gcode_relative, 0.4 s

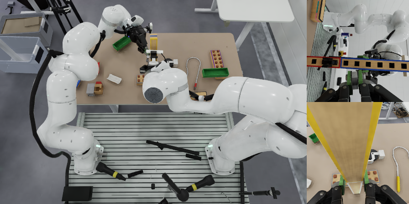R 379 2 254, 82 1 -57, 1 -100 0, 32. L 467 36 244, -83 -54 -12, -6 -13 99, 10. Camera -192 -1 1043, 41 1 -91, 0 -100 -1

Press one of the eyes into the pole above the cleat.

T1 G91 G1 X0.0 Y0.0 Z0.0 A0.0 B0.0 C0.0 S0.0
T2 G91 G1 X-2.2 Y-17.2 Z5.9 A-4.3 B2.0 C-0.3 S0.4
